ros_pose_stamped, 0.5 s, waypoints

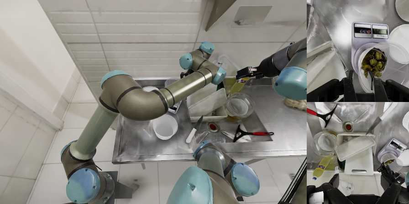R 378 -392 428, 50 -1 -86, -1 100 -2, 88. L 590 -206 162, 8 15 -99, 46 87 17, 34. Camera -50 52 828, 60 -2 -80, -3 -100 0
right_pose: {position: {x: 0.3782, y: -0.3921, z: 0.4275}, orientation: {x: -0.008, y: 0.965, z: -0.008, w: 0.261}}
right_gripper: {position: 0.0876}
left_pose: {position: {x: 0.5898, y: -0.2061, z: 0.1623}, orientation: {x: 0.241, y: 0.967, z: 0.083, w: 0.019}}
left_gripper: {position: 0.0344}

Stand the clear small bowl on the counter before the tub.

left_pose: {position: {x: 0.5917, y: -0.2006, z: 0.1298}, orientation: {x: 0.241, y: 0.967, z: 0.084, w: 0.018}}
left_gripper: {position: 0.0339}
